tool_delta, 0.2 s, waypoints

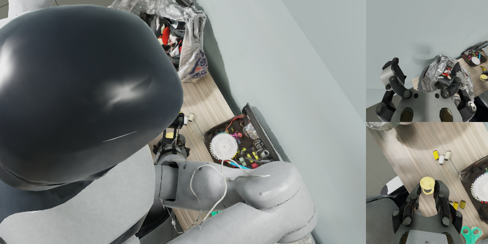R -35 1150 242, -5 81 59, 99 11 -6, 33. L -90 875 658, 95 30 8, 9 -1 -100, 121. Camera 1204, 0 97 25, 100 0 0

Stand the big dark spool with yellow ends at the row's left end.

R497480504512520479488
